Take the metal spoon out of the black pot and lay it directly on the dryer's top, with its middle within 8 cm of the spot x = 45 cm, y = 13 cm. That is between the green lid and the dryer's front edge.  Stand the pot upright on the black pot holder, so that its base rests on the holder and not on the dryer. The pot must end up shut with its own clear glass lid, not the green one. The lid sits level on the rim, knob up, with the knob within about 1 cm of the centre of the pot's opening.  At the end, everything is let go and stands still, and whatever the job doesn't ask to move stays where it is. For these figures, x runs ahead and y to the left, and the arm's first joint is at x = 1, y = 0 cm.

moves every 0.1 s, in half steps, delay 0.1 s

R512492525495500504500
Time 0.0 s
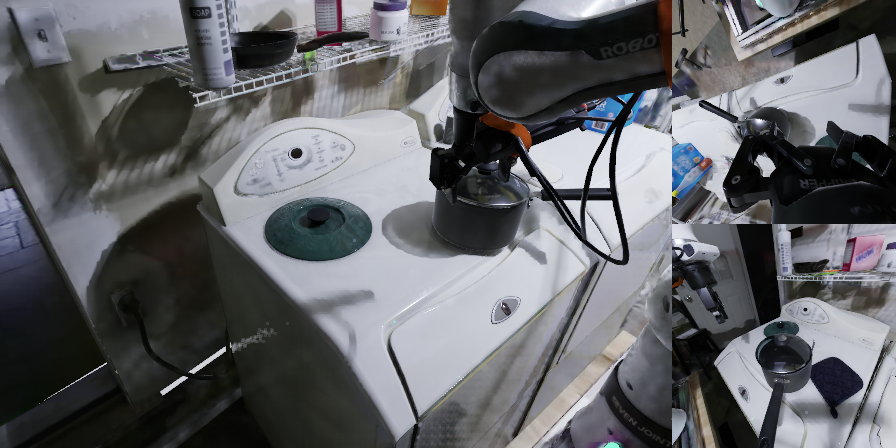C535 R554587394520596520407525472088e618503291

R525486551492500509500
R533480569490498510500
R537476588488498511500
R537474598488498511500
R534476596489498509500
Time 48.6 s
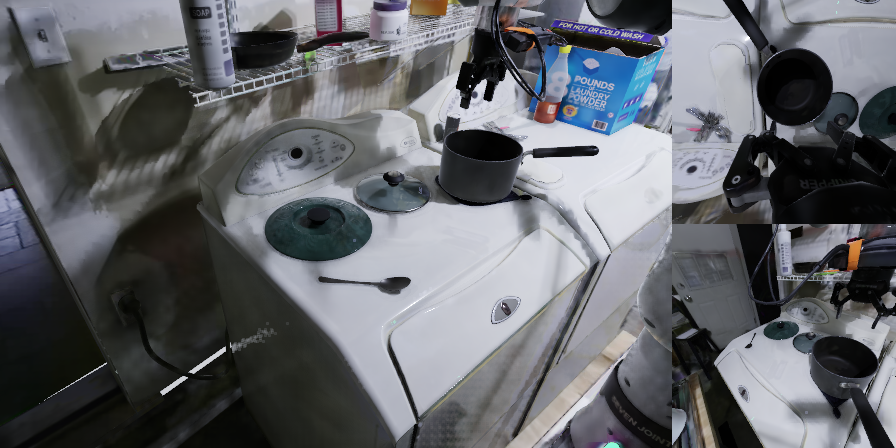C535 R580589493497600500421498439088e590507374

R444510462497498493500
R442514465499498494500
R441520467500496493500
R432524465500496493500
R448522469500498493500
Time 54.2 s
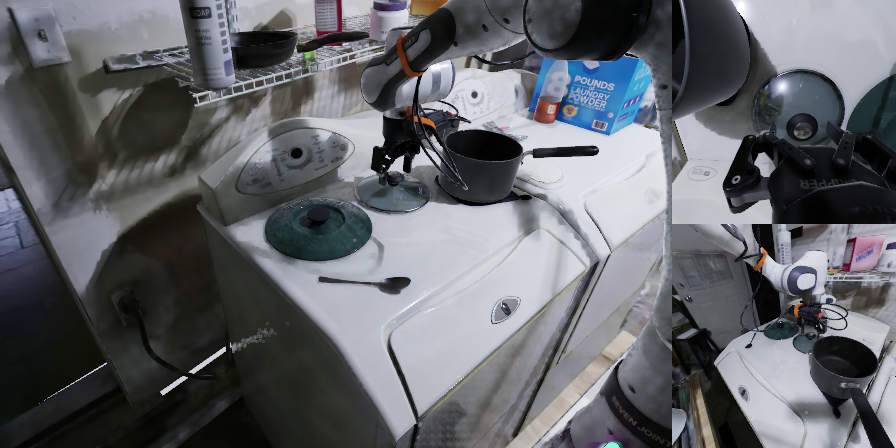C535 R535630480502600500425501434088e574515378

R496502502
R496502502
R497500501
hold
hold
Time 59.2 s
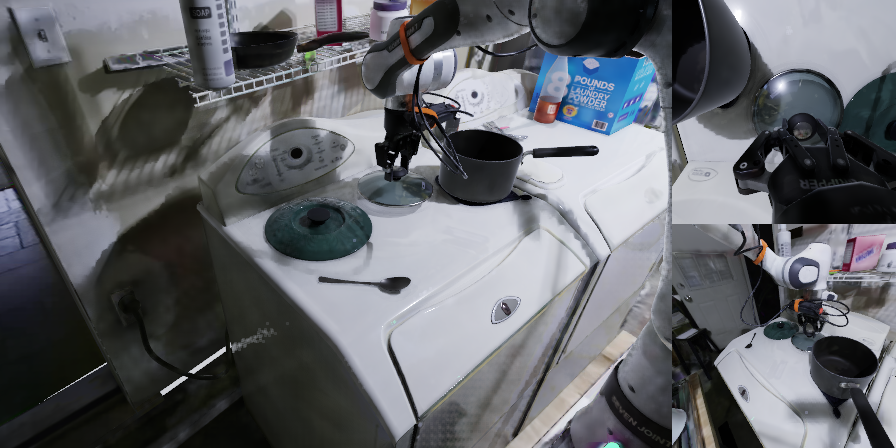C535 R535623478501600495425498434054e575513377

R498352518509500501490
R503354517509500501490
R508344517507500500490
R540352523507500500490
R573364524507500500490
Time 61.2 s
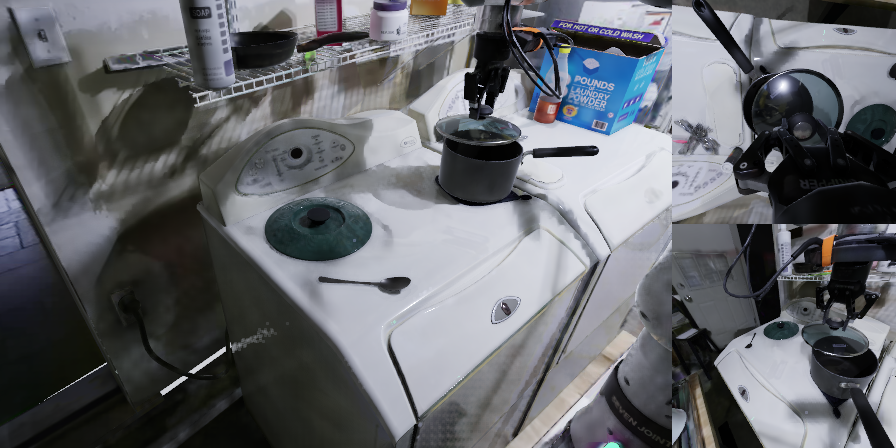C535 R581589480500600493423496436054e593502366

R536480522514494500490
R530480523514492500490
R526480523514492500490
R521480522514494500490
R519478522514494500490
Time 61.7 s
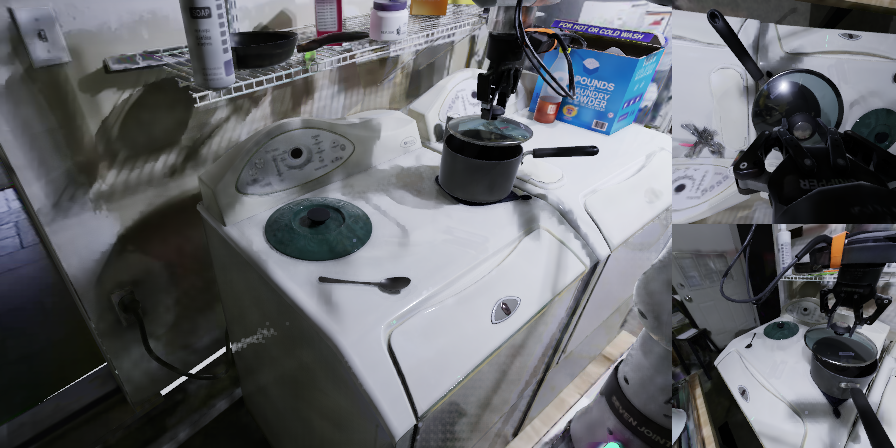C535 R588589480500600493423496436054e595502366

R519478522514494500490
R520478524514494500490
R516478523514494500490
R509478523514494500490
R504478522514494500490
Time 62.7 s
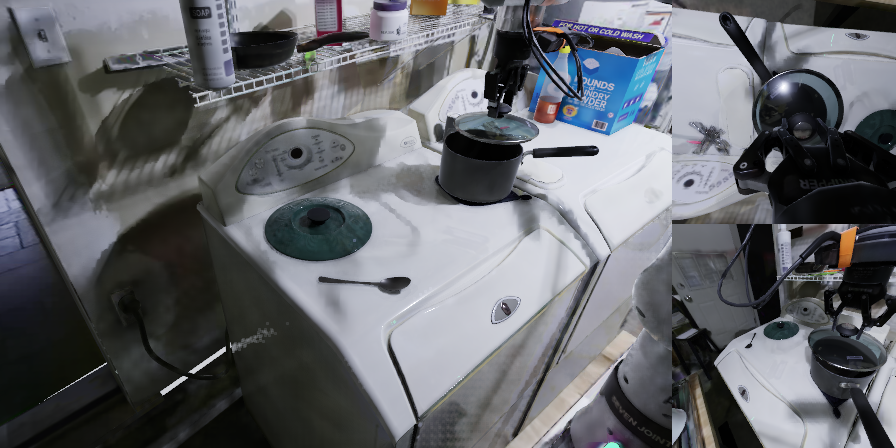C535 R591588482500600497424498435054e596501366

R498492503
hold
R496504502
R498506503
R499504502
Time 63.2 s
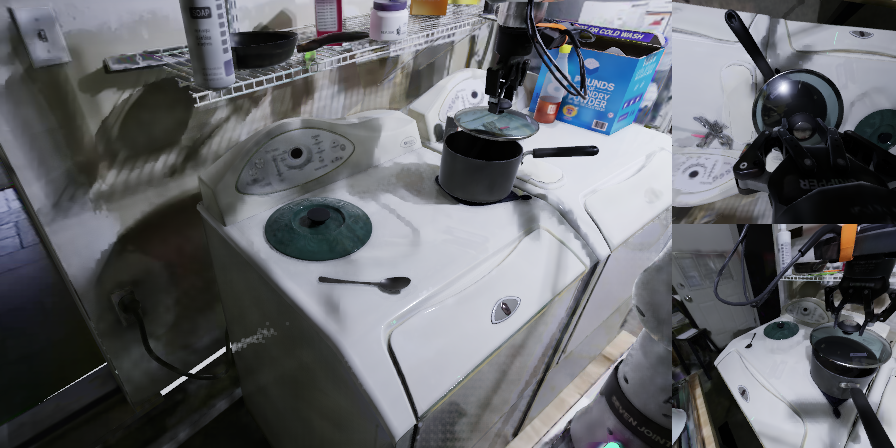C535 R591586482500600499425499434054e596500364

R501502503
R501502506
R499502504
R494522513
R486538520
R481550524
R484544520
R487542515
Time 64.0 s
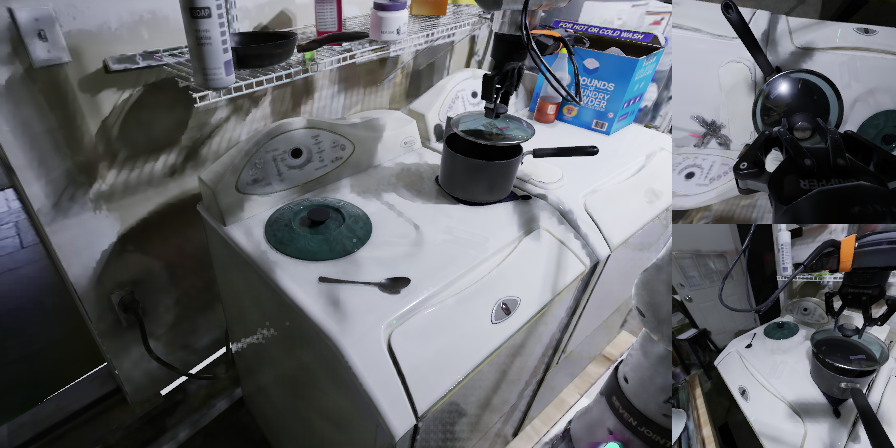C535 R590590484501600499426500433054e595501366

R490534510
R492530509
R491526506
R492524504
R491524503499504504490
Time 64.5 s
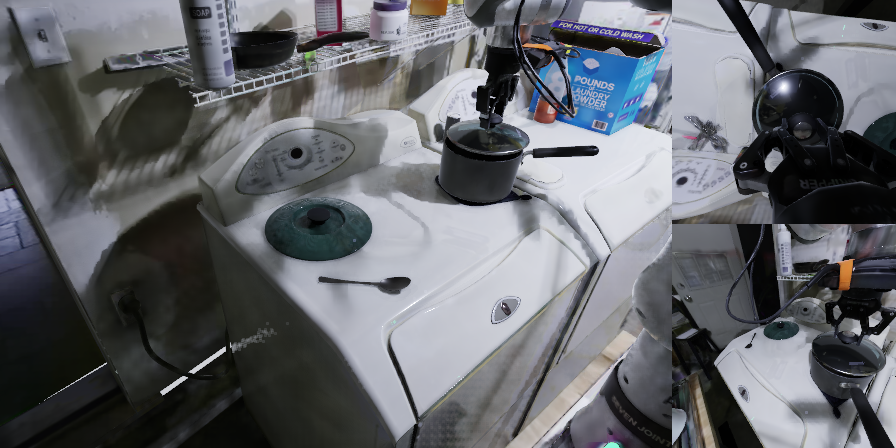C535 R589596485502600499426501432054e594503369

R491524503501504506490
R491524503501504506490
R492518502498504506490
R492512502498504506490
R491506503498504506490
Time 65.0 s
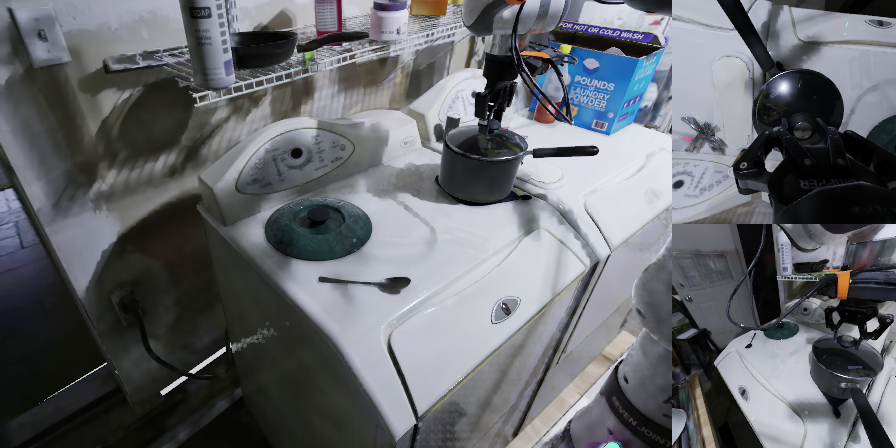C535 R589600485502600499426501432054e594503369

R491504503500504507490
R491504503500504507490
R491504503500504507490
R493504503
R496504502
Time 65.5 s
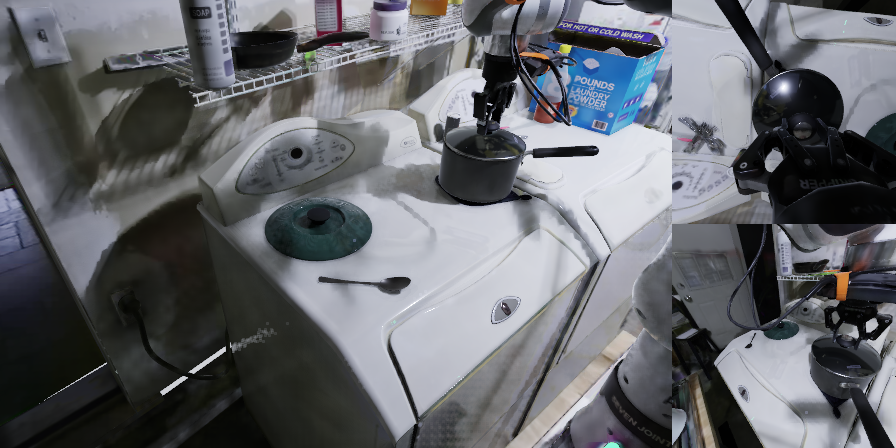C535 R588600485501600499426500433054e594503370

hold
hold
hold
hold
hold
R502502501498498499534
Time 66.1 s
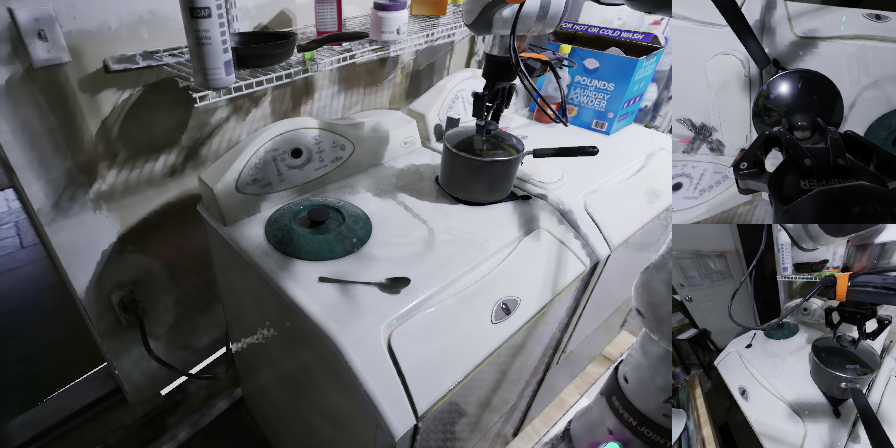C535 R588600486499600500425499434054e594504370

R502500501498498499534
R502500501498498499534
R502500501498498499526
R500500500498500499517
R498500499498500499509
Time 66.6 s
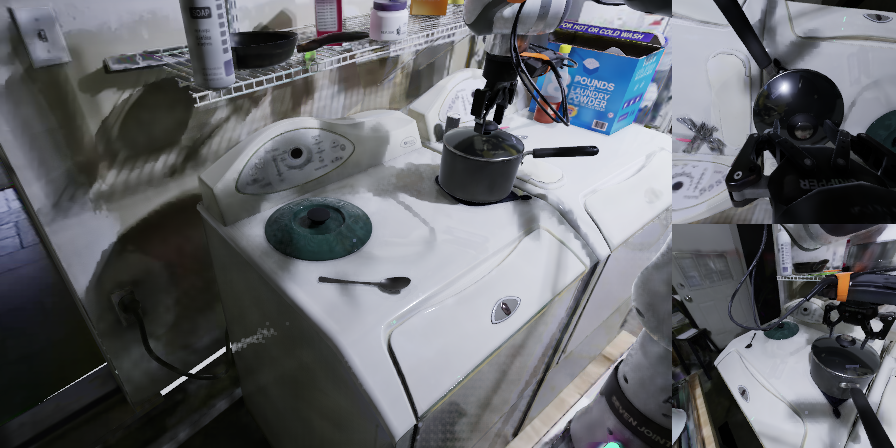C535 R588600486499600500425499434083e594503370

R501452496
R505406493
R512364482
R521338469
R523376467
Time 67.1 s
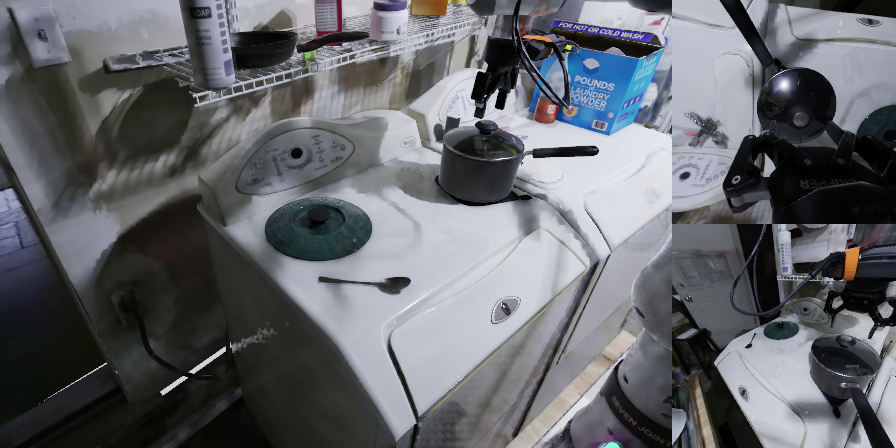C535 R588589487498600499426498433087e595503369

R520424470
R516472477
R512500482497500493500
R513506485496500492500
R509504487496500495500
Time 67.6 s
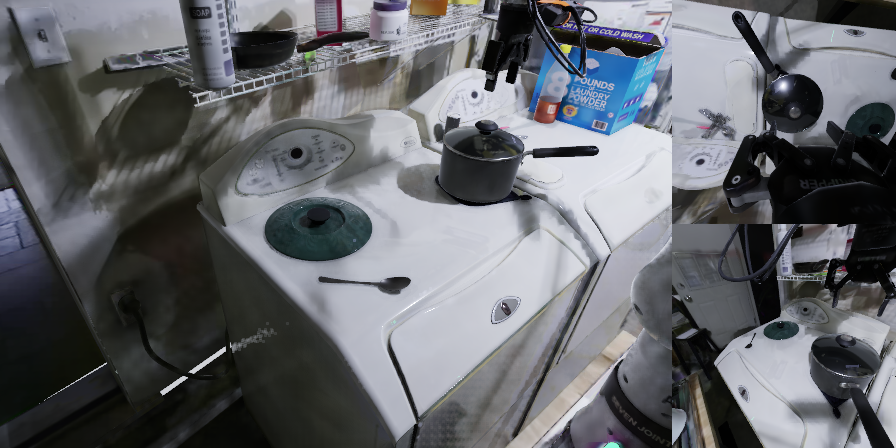C535 R590576484498600500426498433087e597500365

R504502491
R500500493
R498500496
R498498496
R498498496
R499498497
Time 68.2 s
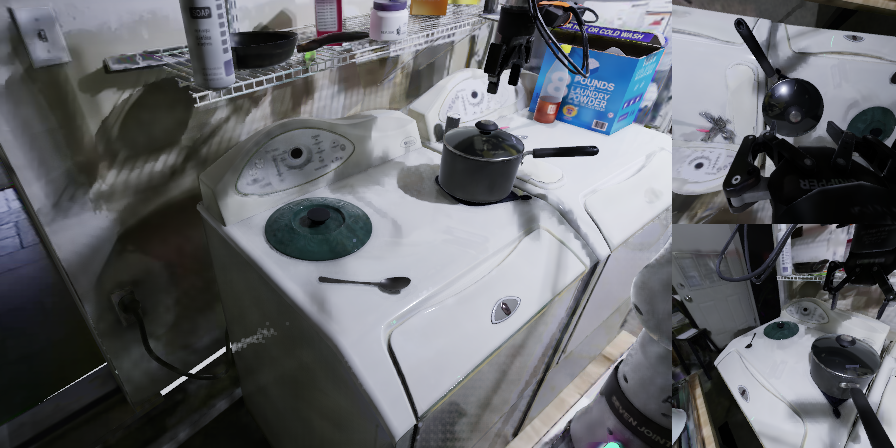C535 R591577483500600498426499433087e596501365

hold
hold
hold
hold
hold
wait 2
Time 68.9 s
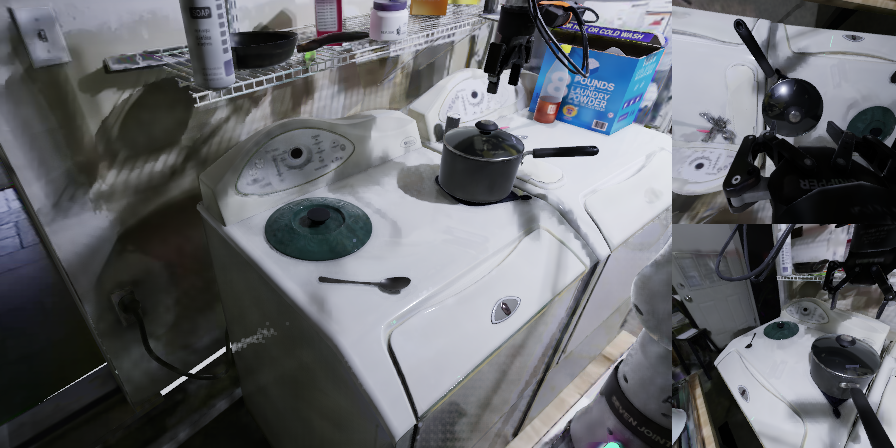C535 R591577483500600498425499433087e597500364

hold
hold
hold
hold
hold
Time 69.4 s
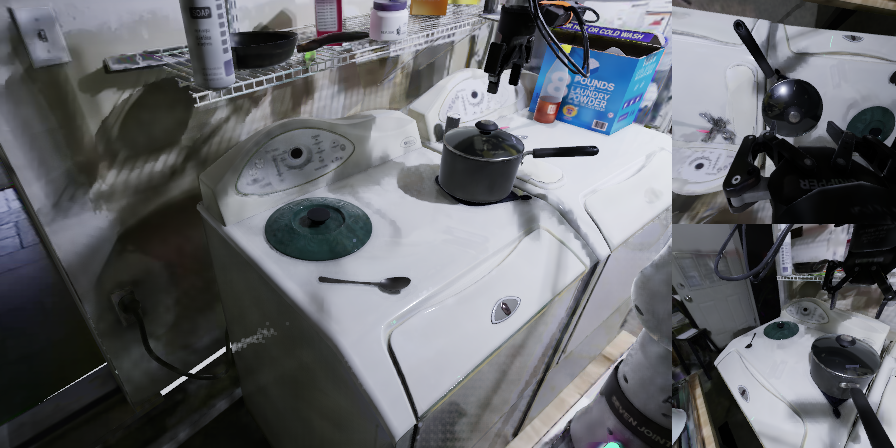C535 R591577483500600498425499433087e597500364

hold
hold
hold
hold
hold
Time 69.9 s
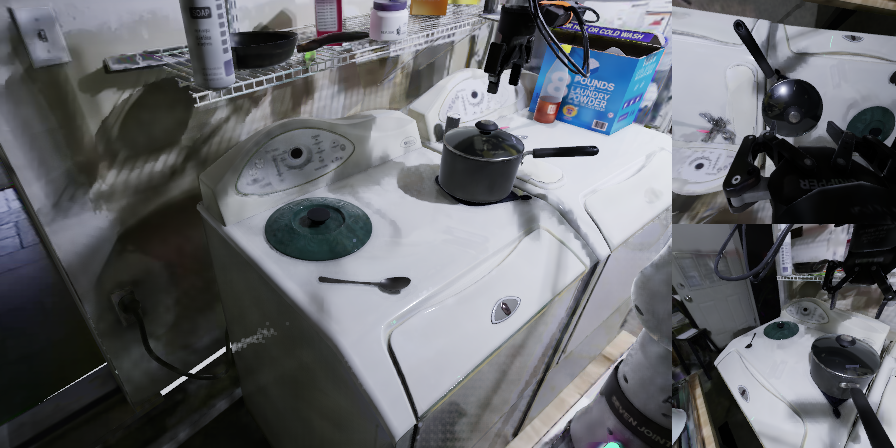C535 R591577483500600498425499433087e597500364

hold
hold
hold
hold
hold
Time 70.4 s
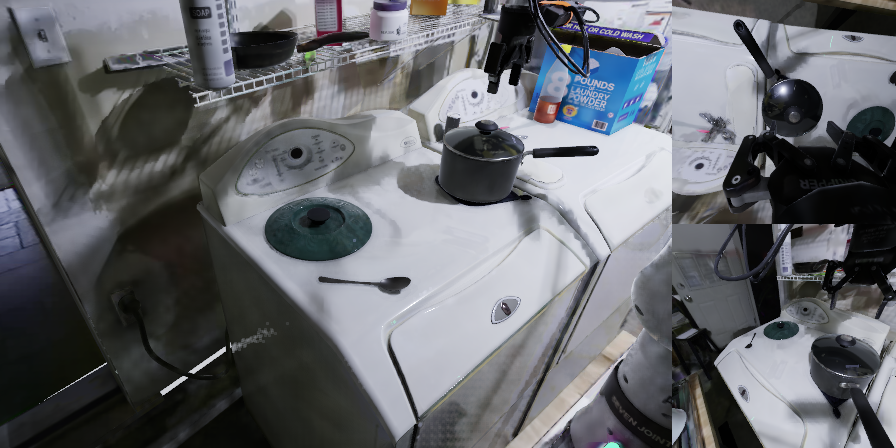C535 R591577483500600498425499433087e597500364

done
